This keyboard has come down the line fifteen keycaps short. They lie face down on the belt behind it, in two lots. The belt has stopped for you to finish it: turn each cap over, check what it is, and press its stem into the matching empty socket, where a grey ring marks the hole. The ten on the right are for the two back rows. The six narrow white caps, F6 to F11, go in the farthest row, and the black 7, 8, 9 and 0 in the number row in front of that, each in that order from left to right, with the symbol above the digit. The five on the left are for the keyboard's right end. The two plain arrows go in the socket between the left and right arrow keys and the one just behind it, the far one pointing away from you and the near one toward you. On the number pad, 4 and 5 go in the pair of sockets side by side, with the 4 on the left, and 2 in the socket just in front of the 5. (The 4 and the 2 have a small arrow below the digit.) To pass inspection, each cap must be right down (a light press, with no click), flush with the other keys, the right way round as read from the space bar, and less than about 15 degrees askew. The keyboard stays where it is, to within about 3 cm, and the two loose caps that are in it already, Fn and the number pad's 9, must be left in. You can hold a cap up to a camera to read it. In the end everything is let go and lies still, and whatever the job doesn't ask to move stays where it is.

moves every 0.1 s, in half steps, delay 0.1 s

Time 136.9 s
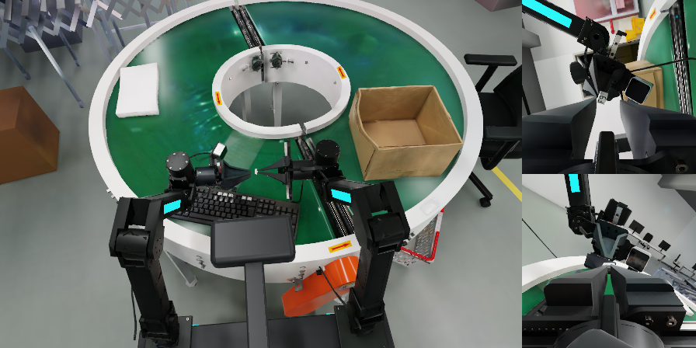C555 R490686380400499496497453588003 L485688380600500508498598519025

R488512499452492498497
R494506497478496498497
R498504498492498499497
R498504496
R498504496
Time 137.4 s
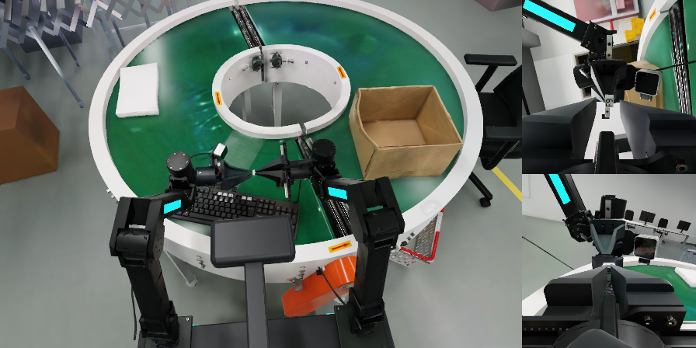C555 R488687380400499493493478597003 L485689380600500508498598519025

R498506496
R500504498
hold
hold
hold
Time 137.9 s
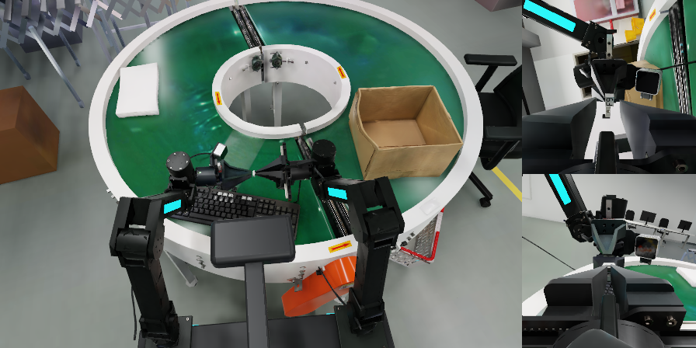C555 R488687380400499493493480598003 L485689380600500508498598519025

hold
hold
L504500500
L510502503502502500500
L512502501
L508502501
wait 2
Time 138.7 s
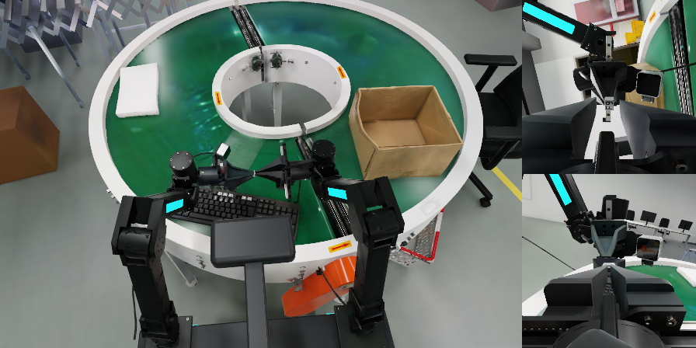C555 R488688380400499492493480598003 L487689380600500506498598519025

hold
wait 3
L500500500500500500476
L500500500500500500476
L500500500500500500488
L500500500500500500492
